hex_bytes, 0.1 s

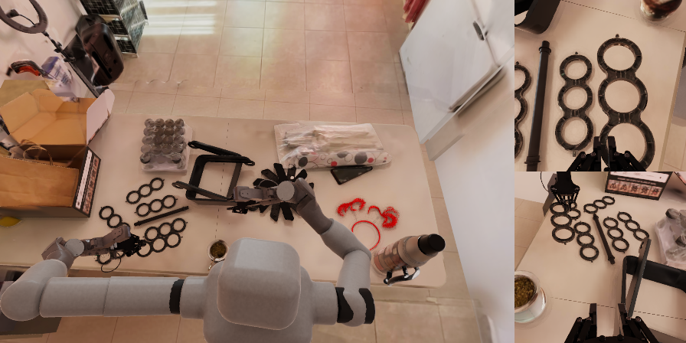R -106 1048 355, -82 57 2, -7 -14 99, 25. L -456 1168 235, 63 75 22, 31 1 -95, 8. Camera 1242, 0 91 42, 100 0 0

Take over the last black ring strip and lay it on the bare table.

7F88017FF8007F87FCA1978181A86B7FD8007F5FFF
